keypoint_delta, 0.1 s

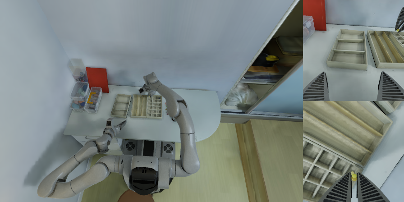R 2 1164 820, 1 97 25, -46 -22 86, 12. L -255 1152 557, 9 63 77, 100 -7 -6, 119. Camera 1220, 1 84 55, 100 -1 0

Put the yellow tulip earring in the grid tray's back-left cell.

R501509500497499504501501496
